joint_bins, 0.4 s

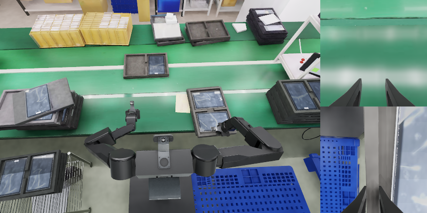R joints -52 82 79 -95 -17 62 7, 259 -437 82, -1 27 -96, 100 4 0, 17. L joints 37 -40 -63 118 34 65 -63, 447 191 152, 71 0 -70, -2 -100 -1, 32. Camera -159 34 1309, 48 -3 -88, -5 -100 1

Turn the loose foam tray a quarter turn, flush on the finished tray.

125 123 127 133 125 131 133 0 128 128 128 128 128 128 128 82
